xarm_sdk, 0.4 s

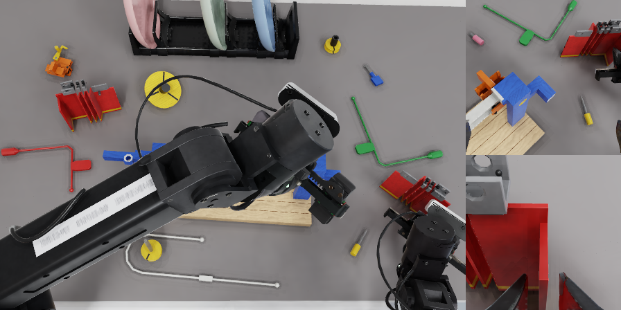R 224 -418 65, 64 -54 -54, -65 -76 -1, 19. L 229 -123 323, 39 -57 -72, -73 -67 13, 85. Camera -5 9 853, 42 -4 -91, 0 -100 4
right.set_servo_cartesian([223.8, -417.9, 64.9, -179.3, -57.2, -40.7])
right.set_gripper_position(189)
left.set_servo_cartesian([229.1, -122.8, 323.4, 169.7, -42.8, -40.7])
left.set_gripper_position(844)

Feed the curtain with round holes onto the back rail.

right.set_servo_cartesian([223.1, -418.1, 64.8, -179.4, -57.2, -41.1])
right.set_gripper_position(0)
left.set_servo_cartesian([229.0, -122.8, 323.2, 169.7, -42.8, -40.7])
left.set_gripper_position(850)
